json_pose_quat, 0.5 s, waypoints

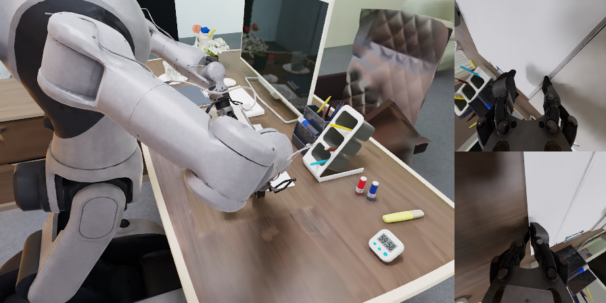R 361 -150 14, 5 40 -91, 11 91 41, 0. L 405 138 29, 13 -58 -81, -17 79 -59, 50. Camera 51 -771 675, 27 76 -59, 94 -35 -1
{"right": {"position": [0.361, -0.150, 0.014], "rotation": [0.012, 0.059, 0.976, 0.207], "gripper": 0.000}, "left": {"position": [0.405, 0.138, 0.029], "rotation": [0.034, -0.102, 0.945, -0.308], "gripper": 0.050}}

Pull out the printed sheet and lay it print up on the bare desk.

{"right": {"position": [0.362, -0.150, 0.021], "gripper": 0.015}, "left": {"position": [0.405, 0.137, 0.031], "rotation": [0.032, -0.105, 0.947, -0.300]}}
